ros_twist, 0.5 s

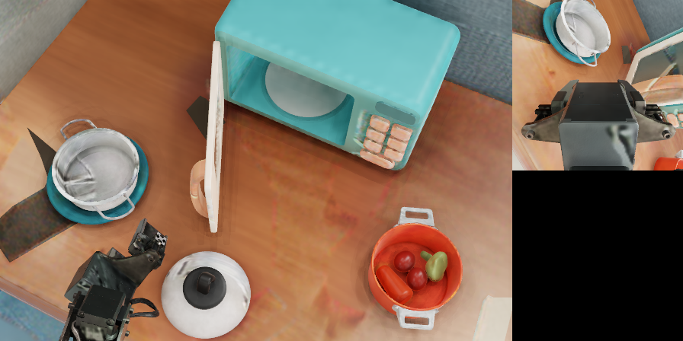R 235 104 57, 76 28 -59, 65 -40 65, 40. Camera 82 -108 768, 36 20 -91, 49 -87 0

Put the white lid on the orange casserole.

twist: {linear: {x: 0.002, y: -0.055, z: 0.005}, angular: {x: 0.48, y: 0.89, z: -0.78}}
gripper: {position: 0.033}
